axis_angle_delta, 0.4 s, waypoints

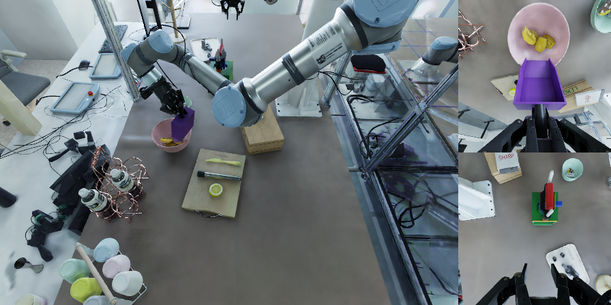R 403 -358 339, 0 0 -100, 99 -14 0, 54. L 607 380 268, -55 24 -80, -40 -92 0, 23. Camera 397 1114 1000, 1 -59 -81, -100 -2 1

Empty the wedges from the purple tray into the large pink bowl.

right position: 0.0 0.0 0.0; gripper: 5.4
left position: 1.6 -0.8 1.3; rotation: 0.39 0.92 0.03 6.5; gripper: 0.0
